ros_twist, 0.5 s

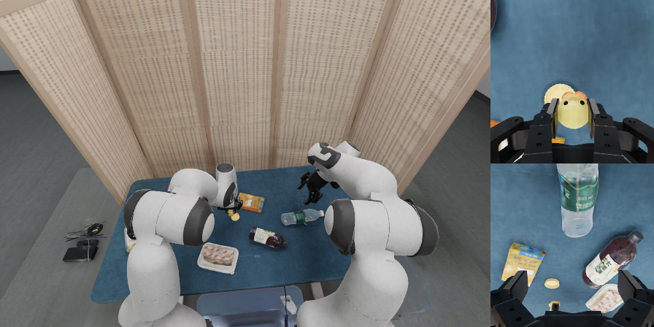R 542 -227 213, -10 49 -87, -98 -20 0, 85. L 525 123 92, 0 0 -100, -4 100 0, 26. Camera -121 -5 1103, 70 5 -71, 4 -100 -3

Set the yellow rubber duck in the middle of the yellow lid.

right_twist: {linear: {x: 0.000, y: 0.000, z: 0.000}, angular: {x: 0.00, y: 0.00, z: 0.00}}
right_gripper: {position: 0.085}
left_twist: {linear: {x: 0.020, y: -0.023, z: -0.014}, angular: {x: 0.00, y: 0.00, z: 0.00}}
left_gripper: {position: 0.000}
